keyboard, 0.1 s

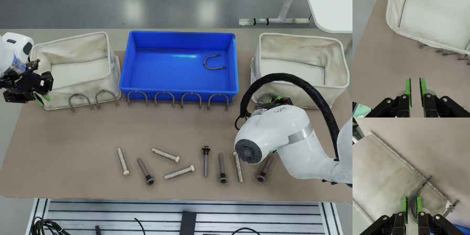R 320 787 504, 49 51 71, -72 70 -1, 16. L -403 665 448, 0 98 20, 88 -9 46, 17. Camera 853, -2 87 49, 100 2 0

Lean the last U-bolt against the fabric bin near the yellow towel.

R> a14 r7 s5 j1
